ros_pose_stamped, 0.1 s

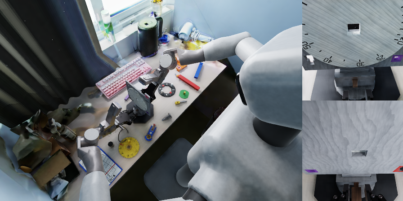R 433 -18 57, -3 72 -70, 100 2 -2, 24. L 428 61 41, 1 -92 -38, -100 -2 0, 26. Camera 91 256 798, 37 -36 -85, -69 -72 0
right_pose: {position: {x: 0.4326, y: -0.0184, z: 0.0573}, orientation: {x: -0.646, y: -0.656, z: -0.265, w: 0.285}}
right_gripper: {position: 0.0238}
left_pose: {position: {x: 0.4276, y: 0.0607, z: 0.0410}, orientation: {x: 0.593, y: -0.583, z: 0.395, w: 0.390}}
left_gripper: {position: 0.0255}

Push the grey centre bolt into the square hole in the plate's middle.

right_pose: {position: {x: 0.4325, y: -0.0183, z: 0.0602}, orientation: {x: -0.646, y: -0.656, z: -0.266, w: 0.286}}
right_gripper: {position: 0.0231}
left_pose: {position: {x: 0.4295, y: 0.0695, z: 0.0403}, orientation: {x: 0.596, y: -0.583, z: 0.394, w: 0.387}}
left_gripper: {position: 0.0263}
